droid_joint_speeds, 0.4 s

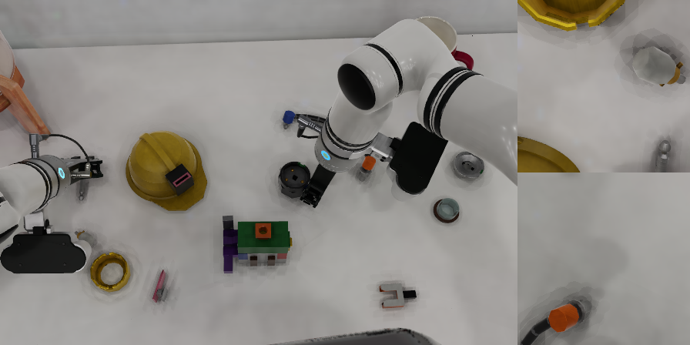R joints 70 108 -138 -31 78 61 157, 415 -98 22, 8 11 -99, -81 58 0, 18. L joints -48 -91 155 55 -42 -24 123, 503 235 16, 56 -8 -82, 12 99 -1, 14. Camera 98 21 775, 43 -5 -90, -12 -99 0

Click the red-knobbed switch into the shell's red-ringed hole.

[0.01, 0.00, 0.00, 0.02, 0.01, 0.00, -0.01, 0.90, 0.00, 0.00, 0.00, 0.00, 0.00, 0.00, 0.00, 0.94]
